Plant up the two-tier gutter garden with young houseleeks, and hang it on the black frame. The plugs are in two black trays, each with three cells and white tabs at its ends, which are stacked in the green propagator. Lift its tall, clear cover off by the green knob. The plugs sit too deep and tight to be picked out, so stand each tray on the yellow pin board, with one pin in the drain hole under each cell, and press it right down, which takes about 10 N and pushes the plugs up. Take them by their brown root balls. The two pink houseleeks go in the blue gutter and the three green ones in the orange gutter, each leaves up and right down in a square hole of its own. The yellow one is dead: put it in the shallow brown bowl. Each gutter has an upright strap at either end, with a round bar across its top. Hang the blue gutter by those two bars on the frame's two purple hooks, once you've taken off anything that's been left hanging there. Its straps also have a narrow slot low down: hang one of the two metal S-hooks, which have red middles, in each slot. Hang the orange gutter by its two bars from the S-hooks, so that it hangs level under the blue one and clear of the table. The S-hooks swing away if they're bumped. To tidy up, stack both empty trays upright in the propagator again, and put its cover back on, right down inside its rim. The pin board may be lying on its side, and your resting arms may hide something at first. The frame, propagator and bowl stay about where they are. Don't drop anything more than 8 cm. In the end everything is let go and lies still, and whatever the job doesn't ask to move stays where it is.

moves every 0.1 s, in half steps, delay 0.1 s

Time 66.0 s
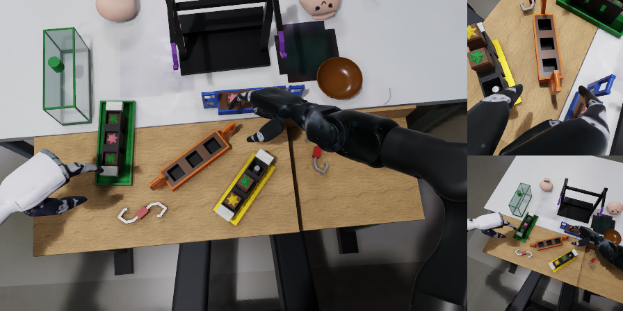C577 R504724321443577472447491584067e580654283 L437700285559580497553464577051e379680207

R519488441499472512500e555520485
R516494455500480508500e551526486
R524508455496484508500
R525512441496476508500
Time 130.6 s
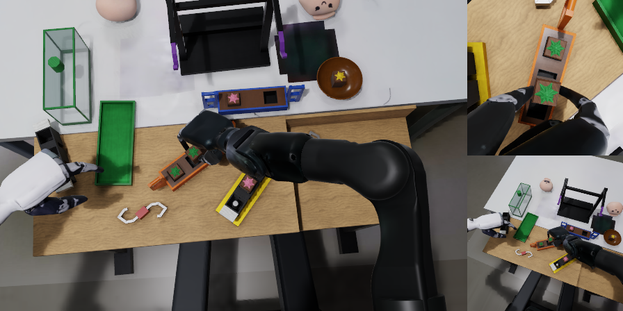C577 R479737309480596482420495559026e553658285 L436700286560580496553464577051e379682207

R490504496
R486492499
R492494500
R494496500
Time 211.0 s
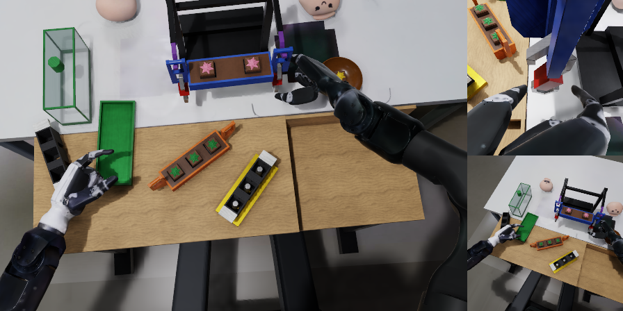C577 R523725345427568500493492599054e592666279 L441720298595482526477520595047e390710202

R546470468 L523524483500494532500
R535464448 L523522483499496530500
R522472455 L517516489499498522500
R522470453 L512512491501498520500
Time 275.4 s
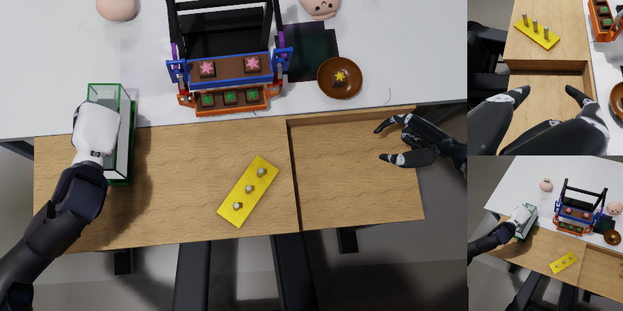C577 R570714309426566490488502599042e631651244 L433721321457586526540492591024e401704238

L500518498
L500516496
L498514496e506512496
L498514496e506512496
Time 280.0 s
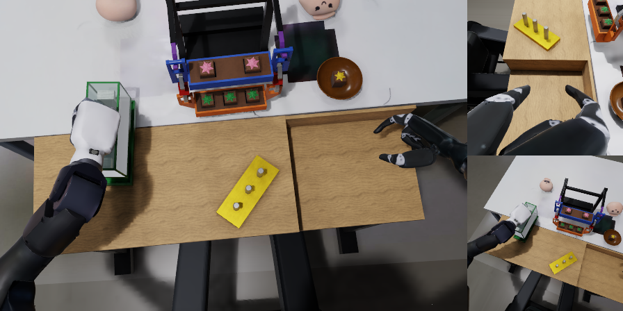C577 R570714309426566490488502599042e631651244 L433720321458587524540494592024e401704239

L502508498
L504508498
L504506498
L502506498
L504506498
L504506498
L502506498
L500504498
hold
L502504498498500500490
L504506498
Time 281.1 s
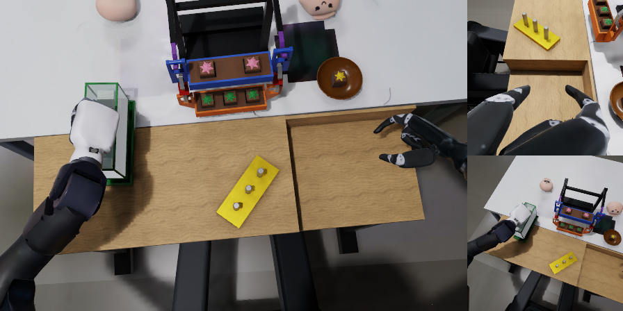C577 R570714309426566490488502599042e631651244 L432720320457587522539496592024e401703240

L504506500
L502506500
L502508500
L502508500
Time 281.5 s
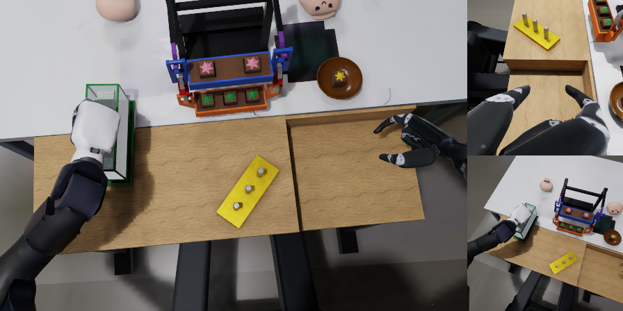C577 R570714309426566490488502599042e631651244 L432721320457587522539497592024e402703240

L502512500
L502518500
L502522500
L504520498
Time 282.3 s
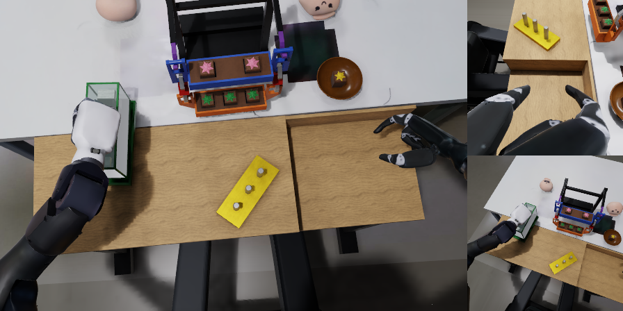C577 R570714309426566490488502599042e631651244 L432721321457587524539494592024e402705239

L500514496
L502512496
L502510496
L500510496
L500510496
L500508496
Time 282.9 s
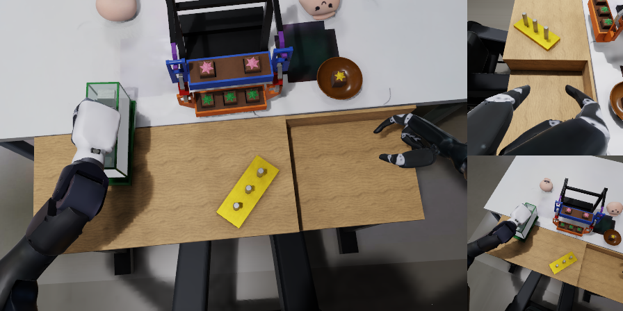C577 R570714309426566490488502599042e631651244 L432722321457587524539494592024e402705239

L500508496
L500506498
L500504498
L500504498
L500504498
L500504498
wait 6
L498490498498502500490
L498478500
L496470502498504502490
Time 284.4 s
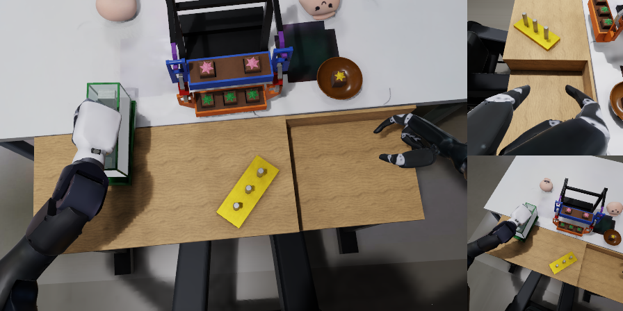C577 R570714309426566490488502599043e631651244 L433722321458588523539495592024e402705239

L494462504
L492468506
L492476510508500502490
L492478508508500502490
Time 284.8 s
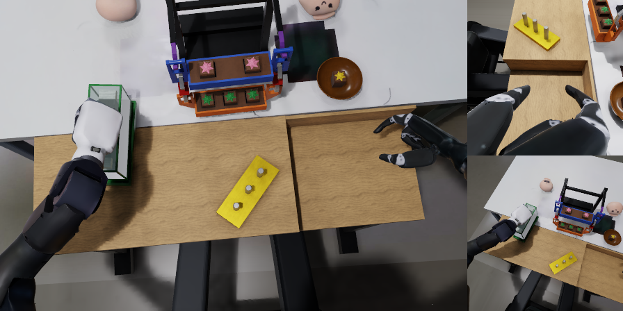C577 R570714309426566490488502599043e631651244 L433722320458589520541499591024e401703240

L492476508508500502490e490486500
L492476508508500500490
L492476508508500500490
L492476508508498500490
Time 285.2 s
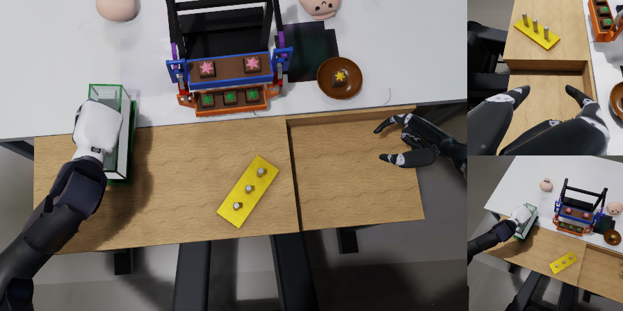C577 R570714309426566490488502599043e631651244 L433722320458588520542499591024e401702240

L492476508508498500490
L494478508506500500490
L494484506
L496486506
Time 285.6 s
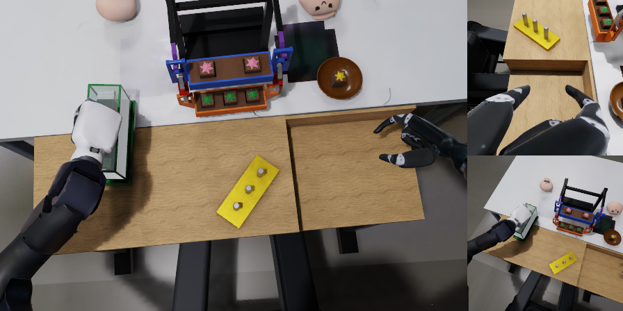C577 R570714309426566490488502599043e631651244 L433722320458588521542499591024e401702240

L498488506
L500490504
L502494504
L502496502
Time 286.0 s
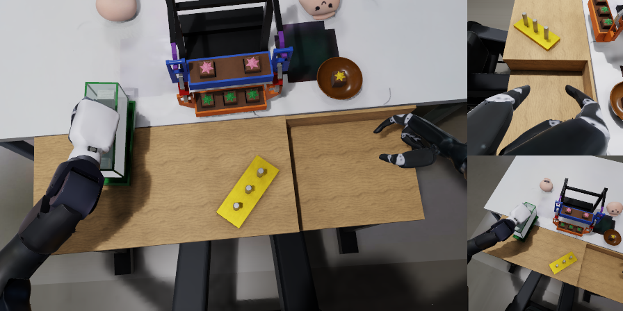C577 R570714309426566490488502599043e631651244 L432720320457588521541498591024e400701240

L504498500
hold
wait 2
L502500498496502498490
L500498494492502494490
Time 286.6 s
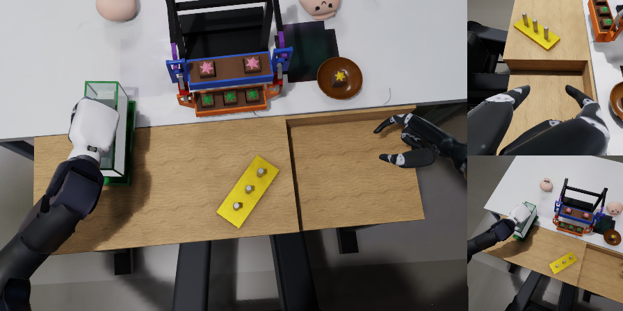C577 R570714309426566490488502599043e631651244 L432720320458588522542498591024e400701240

L496500496492502496490
L492502498
L494504498
L496504498e494490500
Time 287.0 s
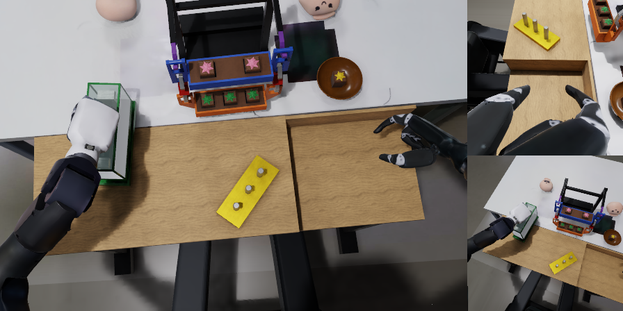C577 R570714309426566490488502599043e631651244 L433720320460590520543499590024e400700240

L496504498e494490500
L496500500
hold
hold
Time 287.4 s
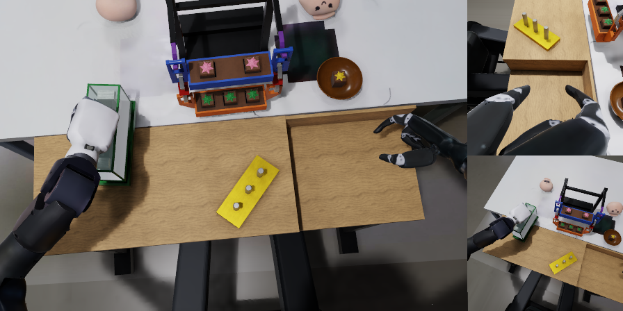C577 R570714309426566490488502599043e631651244 L432720320460590519543500590024e399699240

hold
hold
hold
L502502498
L502504498
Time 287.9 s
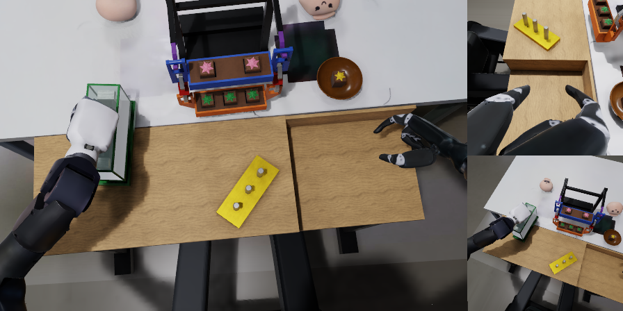C577 R570714309426566490488502599043e631651244 L432720320460590519543500590024e399699240

L502506498
L500506498
L500508498
L500510500
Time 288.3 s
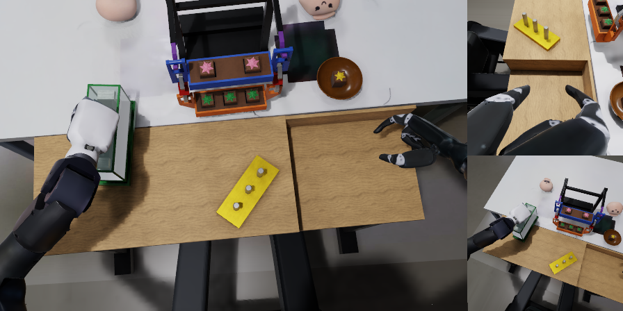C577 R570714309426566490488502599043e631651244 L432721320460590519543500590024e399699240

L500514500
L502518498
L502518498
L502512498
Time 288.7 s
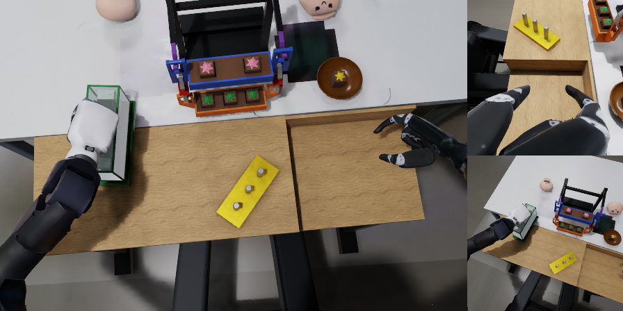C577 R570714309426566490488502599043e631651244 L432722320460590519543500590024e399700239

L502506498
L502504498
L504504500
L504504500
L502504498
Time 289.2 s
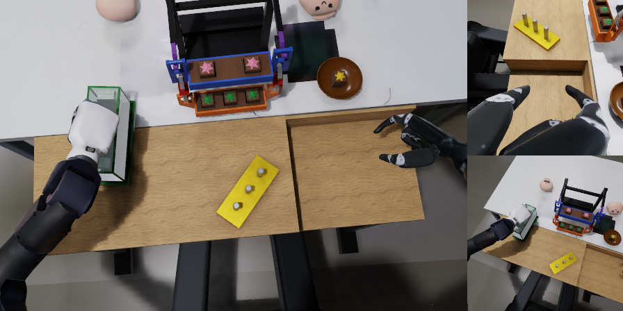C577 R570714309426566490488502599043e631651244 L432723320460590519543500590024e399700239

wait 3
L500502500498500498527
L500502500498500498527
L502500500500500500518
L502504498498500500506
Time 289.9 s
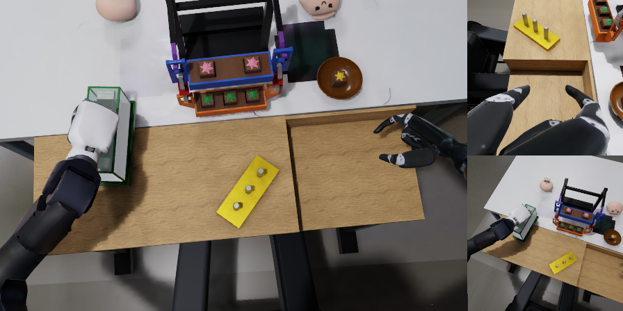C577 R570714309426566490488502599043e631651244 L432723320460590519543500590039e399701239

L502504498
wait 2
L502484494
L502466490
L499450488
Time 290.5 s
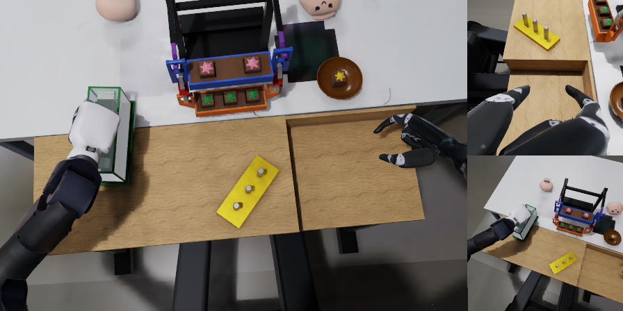C577 R570714309426566490488502599043e631651244 L433722319461590518543501590041e399700240

L491440488
L465448476
L443460467e448450455
L434472465e444450447
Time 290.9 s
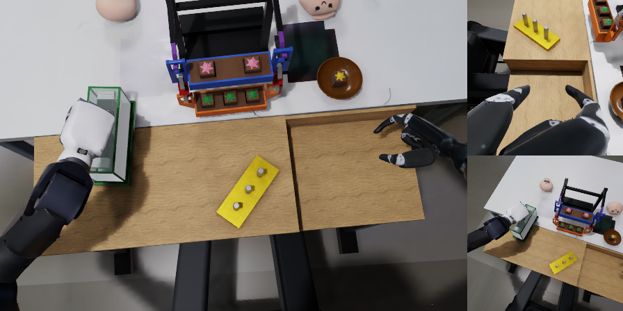C577 R570714309426566490488502599043e631651244 L432713315463591519544499590041e396695239

L422484460502496506500
L422494454502496504500
L420506452500496506500
L440510461498498506500
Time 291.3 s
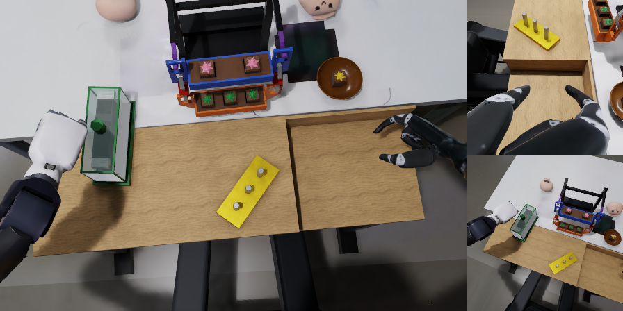C577 R570714309426566490488502599043e631651244 L421709309462590521544497590041e387688228

L450518466496498504500
L457518472
L459520474
L465518476
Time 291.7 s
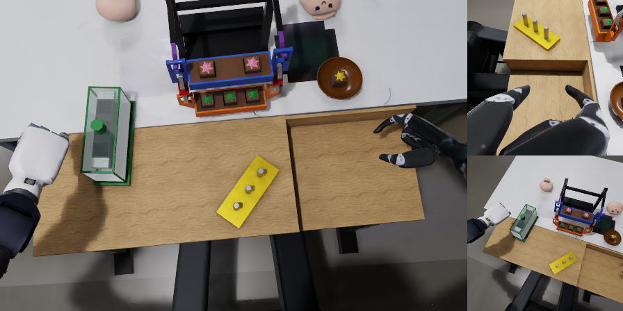C577 R570714309426566490488502599043e631651244 L413712304461590521544498590041e383686219

L471514481
L477512483
L479510487
L481508487
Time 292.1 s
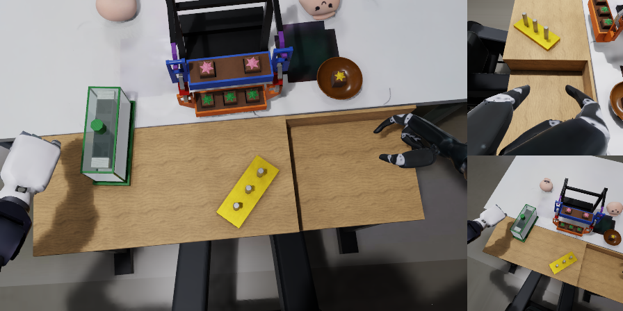C577 R570714309426566490488502599043e631651244 L409714301461590520543499590041e381684214

L481508487
L481508487
L484506491
L490504494
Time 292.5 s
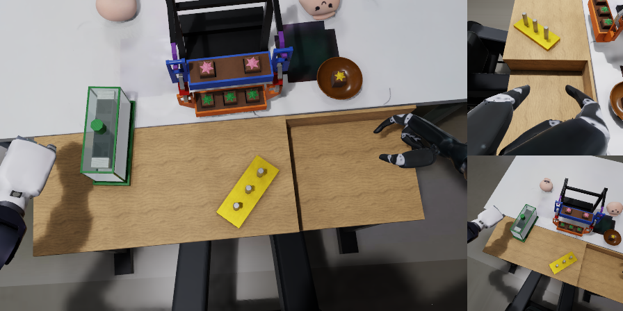C577 R570714309426566490488502599043e631651244 L407715299461590520543499590041e380684212

L494500498
hold
hold
hold
hold
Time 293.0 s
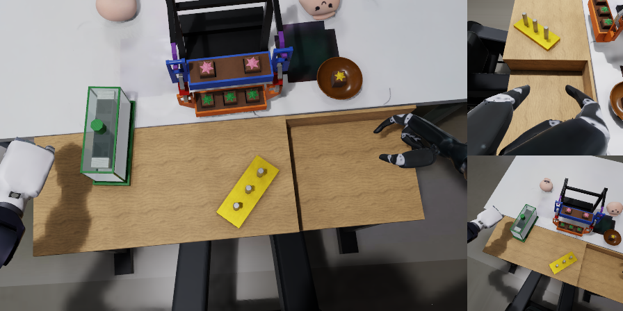C577 R570714309426566490488502599043e631651244 L406715299461590519543500590041e380683211

hold
hold
hold
hold
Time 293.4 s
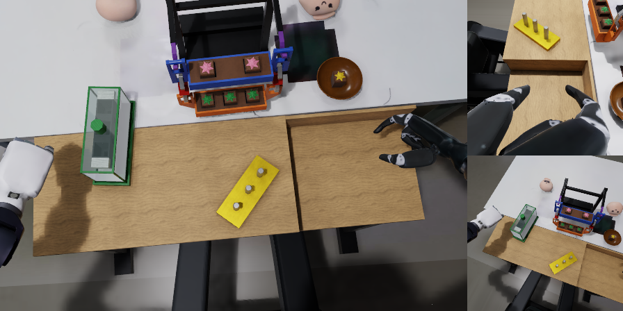C577 R570714309426566490488502599043e631651244 L406715299460590519543500590041e380683211

hold
hold
hold
hold
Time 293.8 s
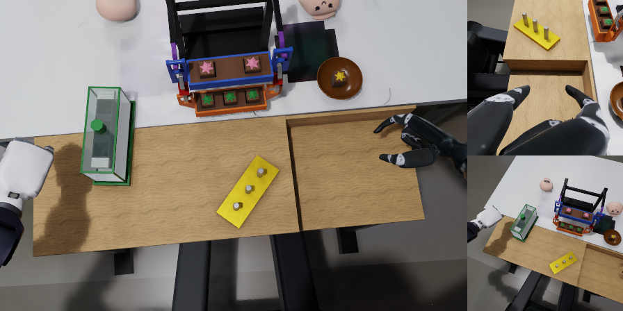C577 R570714309426566490488502599043e631651244 L406715299460590519543500590041e380683211

hold
hold
hold
hold
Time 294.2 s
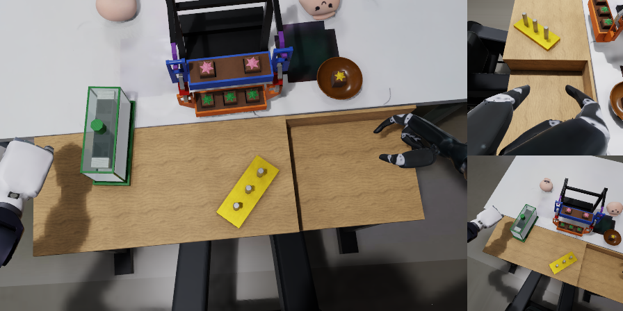C577 R570714309426566490488502599043e631651244 L406715299460590519543500590041e380683211

done
